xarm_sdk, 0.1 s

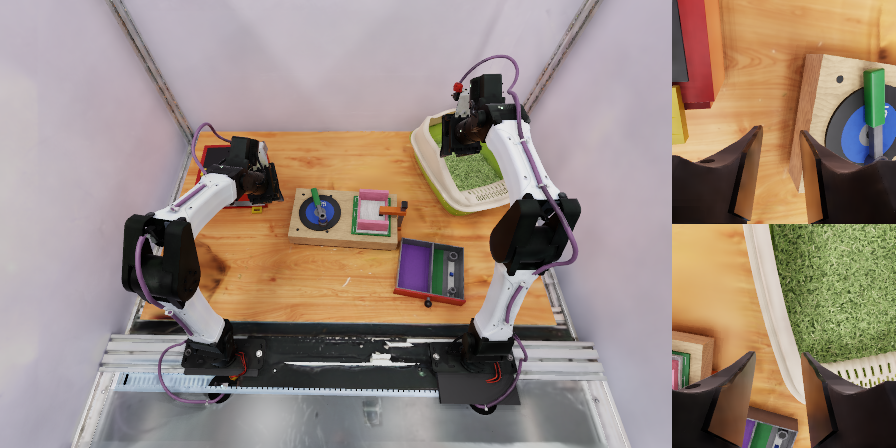R 498 -280 199, 59 9 -80, 11 -99 -3, 38. L 408 210 106, 55 -19 -81, 5 -96 27, 33. Camera -115 11 854, 50 2 -86, 2 -100 -2
right.set_servo_cartesian([498.3, -280.2, 199.1, -178.2, -36.8, 5.2])
right.set_gripper_position(366)
left.set_servo_cartesian([408.3, 209.7, 105.7, 161.8, -31.2, 12.9])
left.set_gripper_position(323)

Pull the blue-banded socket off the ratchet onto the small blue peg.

right.set_servo_cartesian([478.3, -210.9, 196.7, -177.5, -42.8, 15.6])
right.set_gripper_position(374)
left.set_servo_cartesian([402.5, 175.8, 108.1, 162.8, -20.1, 14.4])
left.set_gripper_position(388)
